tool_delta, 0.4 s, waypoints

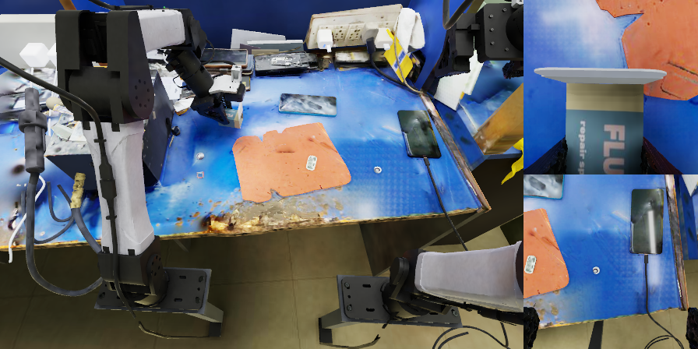R 300 255 331, 4 90 44, 100 -1 -6, 94. L -108 511 501, 43 90 -10, -21 -1 -98, 37. Camera 562, -2 85 53, 100 3 0

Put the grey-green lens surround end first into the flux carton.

R500500500 L506503487501500500497
